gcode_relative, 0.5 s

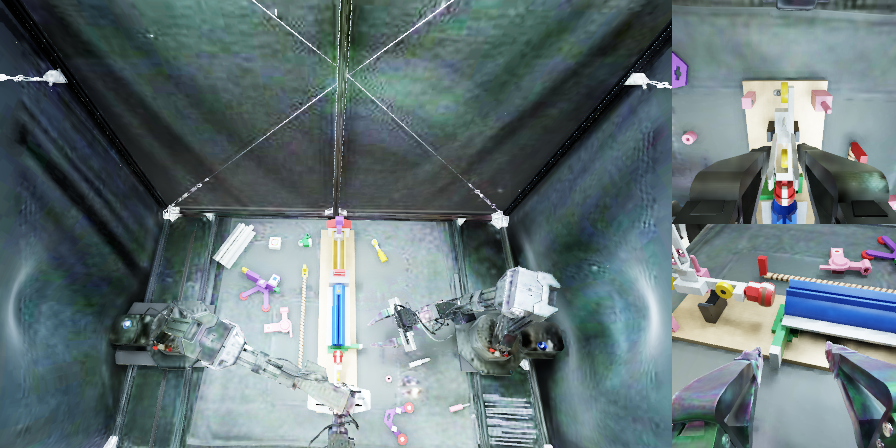R 1 -120 94, -26 89 -37, 96 29 1, 48. L -166 -13 117, 4 0 -100, -1 100 0, 21. Camera -208 17 1216, 45 -1 -89, 2 -100 2

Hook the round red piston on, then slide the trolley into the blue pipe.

T1 G91 G1 X-9.1 Y-1.3 Z3.9 A1.7 B-10.6 C-1.9 S48.4
T2 G91 G1 X14.0 Y1.3 Z-2.6 A-0.5 B0.5 C-0.6 S0.0
